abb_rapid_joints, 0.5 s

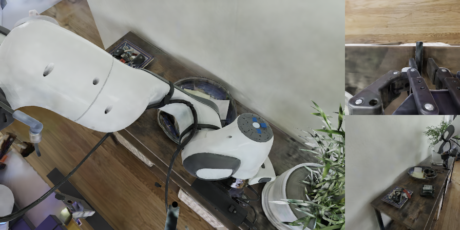R joints -18 50 -30 -91 11 134 -45, 468 -502 19, -20 -17 -97, 1 98 -18, 21. Camera 307 -437 728, 35 29 -89, 65 -76 1
MoveAbsJ [-17.8,49.8,-30.0,-90.9,11.3,134.0,-45.4], vmax, fine, tool0;
g_MoveTo 21.3;

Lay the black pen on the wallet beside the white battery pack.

MoveAbsJ [-18.2,50.3,-29.8,-90.4,12.1,134.2,-46.6], vmax, fine, tool0;
